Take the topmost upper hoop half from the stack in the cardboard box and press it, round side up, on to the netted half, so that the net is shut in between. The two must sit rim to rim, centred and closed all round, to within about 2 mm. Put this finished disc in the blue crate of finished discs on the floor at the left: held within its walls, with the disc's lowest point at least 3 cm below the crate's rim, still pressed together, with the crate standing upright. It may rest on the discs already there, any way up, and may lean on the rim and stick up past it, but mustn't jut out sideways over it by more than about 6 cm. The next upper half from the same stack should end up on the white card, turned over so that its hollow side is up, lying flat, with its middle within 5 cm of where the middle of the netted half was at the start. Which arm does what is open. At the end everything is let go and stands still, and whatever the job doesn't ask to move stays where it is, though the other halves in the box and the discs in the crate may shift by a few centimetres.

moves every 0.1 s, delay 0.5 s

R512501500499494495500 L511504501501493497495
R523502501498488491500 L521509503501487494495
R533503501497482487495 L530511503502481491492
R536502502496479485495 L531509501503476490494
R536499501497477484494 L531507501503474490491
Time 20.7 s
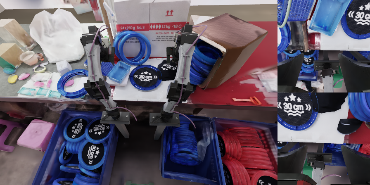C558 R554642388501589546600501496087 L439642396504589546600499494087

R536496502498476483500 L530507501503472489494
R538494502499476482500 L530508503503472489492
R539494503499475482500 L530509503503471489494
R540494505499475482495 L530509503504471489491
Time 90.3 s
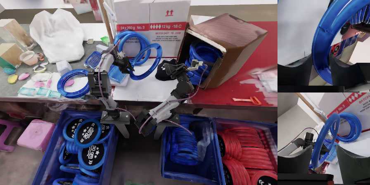C558 R540625375469474591560569540060 L482671401562574527575434508040

R501493499502501498500 L500526498496477523490
R501496500 L499525500497476523490
R501498500 L499525500497476523490
L499527501497476524490
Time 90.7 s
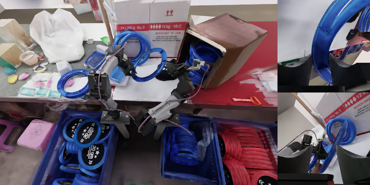C558 R541624376471473592562567540060 L486677399546584528583448521040

L499526503499477524490
L497524508502479522490
L495524510503480520490
L491527510504483517490
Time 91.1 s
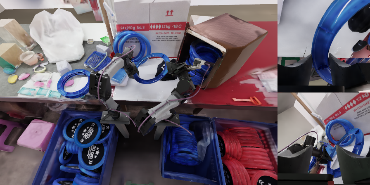C558 R541623376471472591564565540060 L489683396524593529586466538040

L490528509505486515490
L489523508505489512490
L488525503503492512490
L488525501502494511490
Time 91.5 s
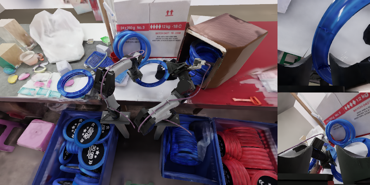C558 R541623376471472592564565540060 L490693393500597523583487554040

L489524501502495510490
L490521500502496509490
L491518500503497509490
L491514500503498508490
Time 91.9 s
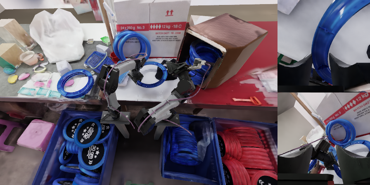C558 R541623376471472592564566540060 L489699395489597523577494563040

L492514500503499508490
L492515500503499507490
L492516500502500507490
L492516499502500507490
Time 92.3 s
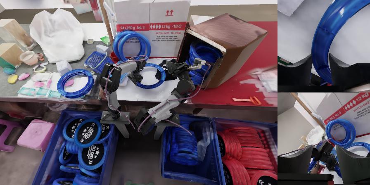C558 R541622376471472592564566540060 L488704395485596522575497566040

L493513499502500507490
L492510499502500507490
L492508499502500507490
L493508499502500507490
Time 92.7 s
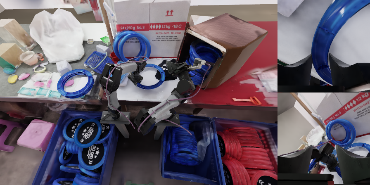C558 R541622376471472592564566540060 L488706395485596522575496567040

L493508499502500507490
L493508500502500507490
L493507500502500506490
L494504501502499504490
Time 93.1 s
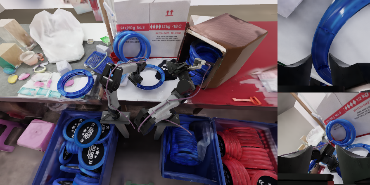C558 R541622376471472592564566540060 L488708395484596522575497567040

L497501501502499503490
L498500501
hold
hold
hold
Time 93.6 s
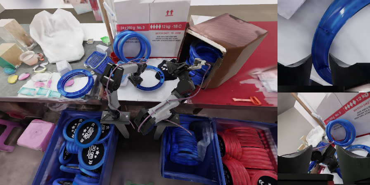C558 R541622376471472592564566540060 L486710395480595523575499566040

hold
hold
L500502499
L501505499
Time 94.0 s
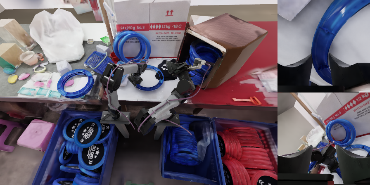C558 R541622376471472592564566540060 L486710395478594525574500567040

L500507499
L500508499
L500509498
L499510498
L498511497
L500500500500500500490
L500500500
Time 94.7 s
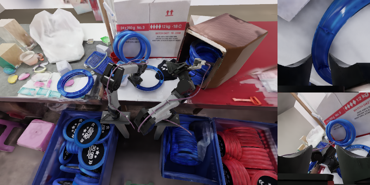C558 R541622376471472592564566540060 L486711396478594525574499567040

hold
hold
L500500500500500500522
L500500500500500500522
